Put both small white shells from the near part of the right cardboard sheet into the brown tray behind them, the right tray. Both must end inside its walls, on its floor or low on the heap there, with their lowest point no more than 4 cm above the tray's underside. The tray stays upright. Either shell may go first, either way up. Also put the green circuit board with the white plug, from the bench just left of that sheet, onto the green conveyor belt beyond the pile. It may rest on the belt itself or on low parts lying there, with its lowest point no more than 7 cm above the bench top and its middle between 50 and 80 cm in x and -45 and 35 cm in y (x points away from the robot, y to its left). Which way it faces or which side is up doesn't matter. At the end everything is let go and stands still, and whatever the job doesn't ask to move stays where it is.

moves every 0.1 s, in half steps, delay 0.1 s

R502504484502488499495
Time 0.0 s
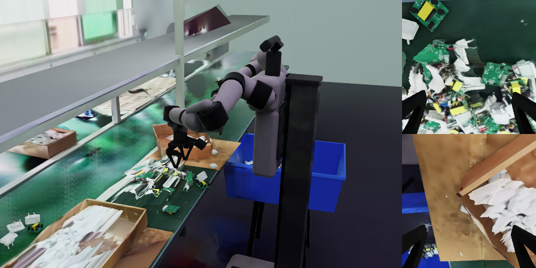C520 R514675732498600501407498537090e585588761 L481677644499600498464498407090e511601570

R506506465504476500495 L503500503
R510510434508454499485 L503500503
R507510411511438500488e454486486
R508512396511430500482e437484482
R497506406515428505488
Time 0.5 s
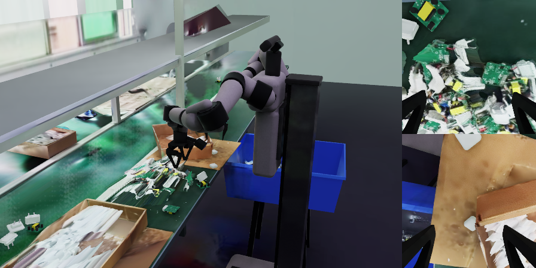C520 R518680718499600507400499503068e579588760 L481677644499600498464498407090e511601570

R495508412517430504482
R507516409514434499489
R500534435511452500491
R496548463507468501500e438518475
R498548490504484499500e461516483
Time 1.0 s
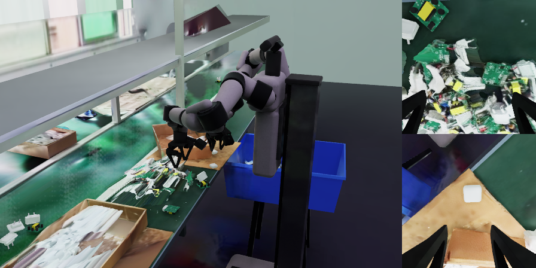C520 R518685698490598516412499452044e562589754 L481677645499600498464498407090e511602570

R499538496500494500500
R495518498
R502510499
hold
hold
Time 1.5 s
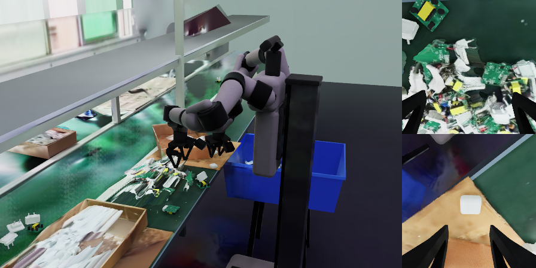C520 R518691698489598516415499448043e557592752 L481677645499600498464498407090e511602570

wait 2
R498522501
R493544505499502498500
R496554506
R495550504500502500500
R495536498
R495528498
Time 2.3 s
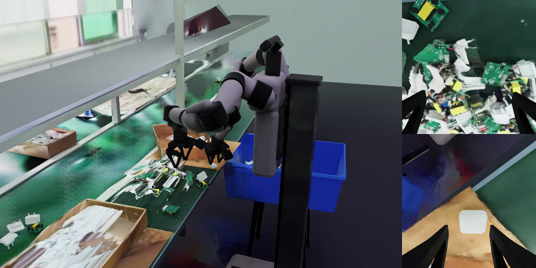C520 R517702700491598517414500449043e555599752 L481677645499600498464498407090e511602570

R496514500500500500460
R497504499500500500460
R497498497498500501472
R497498497500500500472
R497498499500500500472
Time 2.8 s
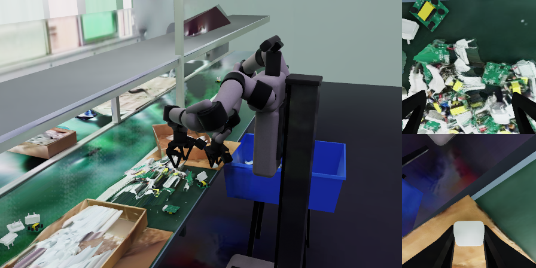C520 R516705700491598517414500450029e554601751 L481677645499600498464498407090e511602570

R502474495
R503450492
R506414493497500499490
R507398506497502497490
R504406511494502496490
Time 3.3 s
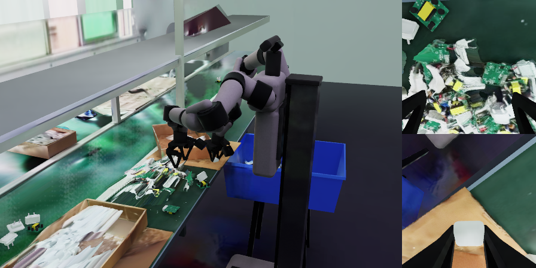C520 R517693696491599514414499448029e556595752 L481677645499600498464498407090e511602570

R506428515494502496490
R506464515
R504488509
R503498503
R503498501
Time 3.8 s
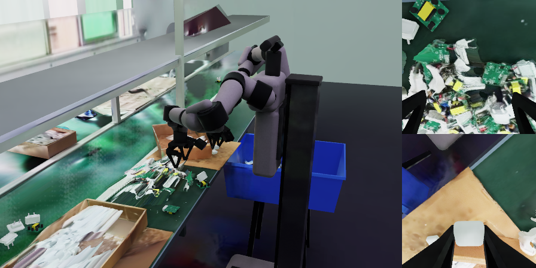C520 R518681698492599511414499449029e565584755 L481677645499600498464498407090e511602570

hold
hold
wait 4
R483500516500492500490
R465500531500484500490
R432502568503476503490
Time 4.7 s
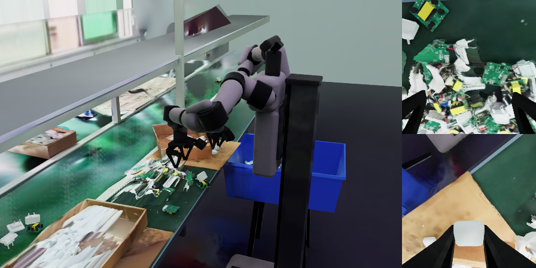C520 R517681698493599509417499444029e565584755 L481677645499600498464498407090e511602570

R414502586503468503490
R402500595504464505490
R402502593501462504490
R404504588501460504490
R402504582501458504490
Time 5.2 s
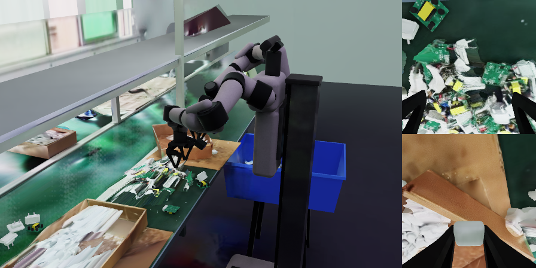C520 R494681720489599508439500421029e564582754 L481677645499600498464498407090e511602570

R409514575501458502490
R409520575501462502490
R431554553500472500490
R451586533499482498490
R479600506497488497490
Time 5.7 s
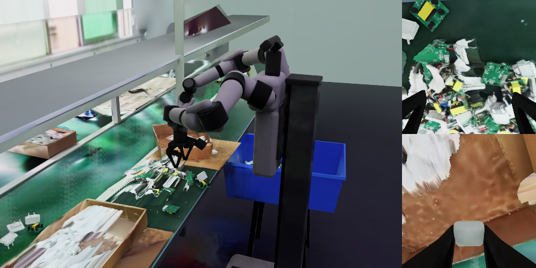C520 R471686741484598507466501406029e551591751 L481677645499600498464498407090e511602570

R491592495497496497490
R496562495
R494540496
R495518498499500503524
R494506500499500503524
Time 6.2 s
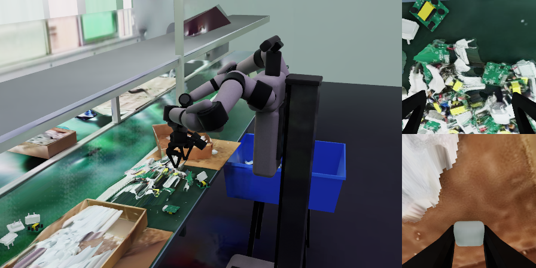C520 R471703741486599505469500405030e544603747 L481677645499600498464498407090e511602570

R497502499499500503521
hold
hold
hold
hold
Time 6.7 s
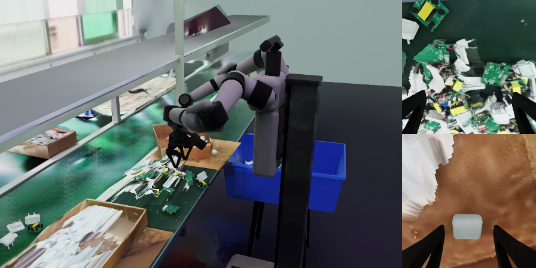C520 R470703741485599504469499405052e544603747 L481677645499600498464498407090e511602570

hold
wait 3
R504476500
R506452500
R519414503501498502500
R530388510503496503500
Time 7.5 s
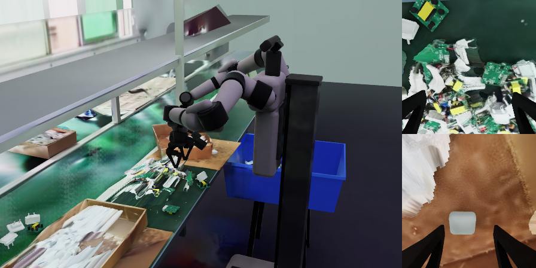C520 R471698739484599503470498404052e547599749 L481677645499600498464498407090e511602570

R571410515504486509500
R601442522504476516500
R627480527502472516500
R628494530501472519500
R624494526502470521500
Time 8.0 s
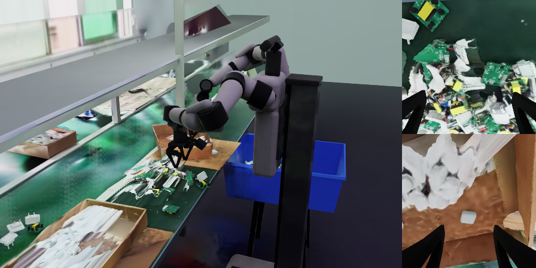C520 R493683740473596499491497400052e570582756 L481677645499600498464498407090e511602570

R622492520502470521500
R618494520500472522500
R616496520500472522500
R572520514502480516500
R533544506502488510500
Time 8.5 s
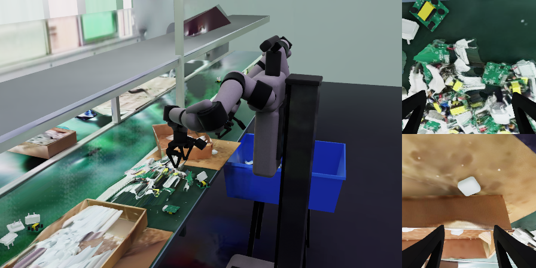C520 R524684743457590490520498402052e596575755 L481677645499600498464498407090e511602570

R493546494500492506500
R493544492
R490524496
R493506499
R495500504
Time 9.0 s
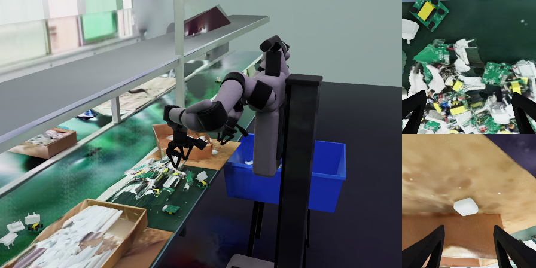C520 R525692742455588487525499403052e594578756 L481677645499600498464498407090e511602570

R496500506
R496500506
R496500506
R497500503
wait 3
R488518498
R477538496
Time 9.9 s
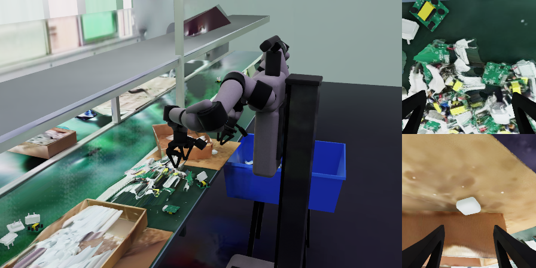C520 R524693743454588488525500403052e593579756 L481677645499600498464498407090e511602570

R474548489
R478548483
R484538487
R488530492
R494516496499500498460
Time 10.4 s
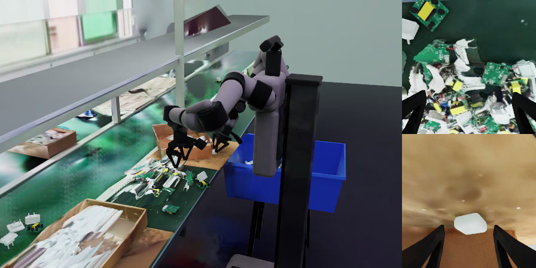C520 R518703742454588488525500403052e585586759 L481677645499600498464498407090e511602570

R499506498499500498460
R501500497500500500464
R502498499500500500467
R504500499499500498467
R502500499499500498467
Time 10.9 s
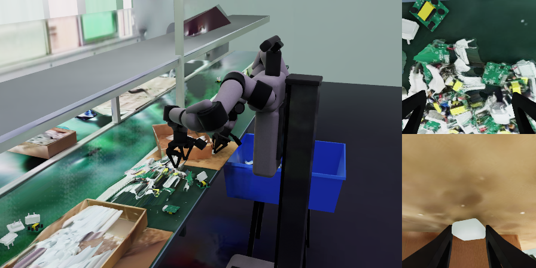C520 R517704742454588488525500403034e584587759 L481677645499600498464498407090e511602570

R513476501
R525454503
R521418504501502497490
R514398507503502492490
R493402499502500495490
R484420498502500495490
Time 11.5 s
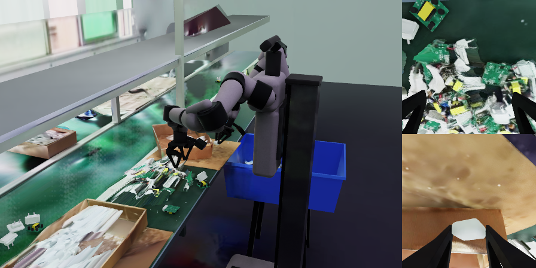C520 R521689741459590489525500403034e592577756 L481677645499600498464498407090e511602570

R492458497
R497484497
hold
hold
hold
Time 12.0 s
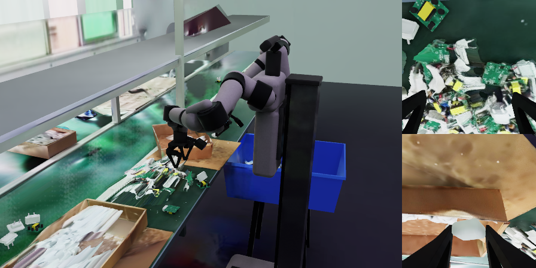C520 R519681741460591490525500403034e594573754 L481677645499600498464498407090e511602570

hold
R483500505500510500490
R462500509500518500490
R426502519501530502490
R402506520500538500490
R389508519500542500490
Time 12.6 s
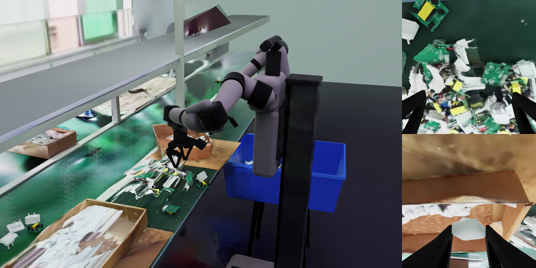C520 R508680744458591496506499400034e588575755 L481677645499600498464498407090e511602570

R385510514500544500490
R386510516499546498490
R383510514497546499490
R385518514498544501490
R390528512498542501490
